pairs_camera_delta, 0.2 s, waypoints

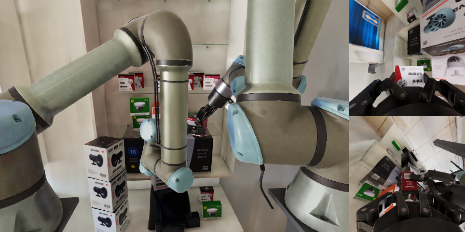R 113 23 898, -47 69 55, -59 22 -78, 42. L 96 54 911, 57 3 82, -81 -16 56, 82. Camera 856, 0 -96 -27

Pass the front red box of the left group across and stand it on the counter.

R: position x=-1 y=+1 z=-1 rotation rx=-0.1 ry=+0.0 rz=+0.0 grip=-40 | L: position x=-13 y=+5 z=-17 rotation rx=+0.0 ry=+0.0 rz=+0.1 grip=+6
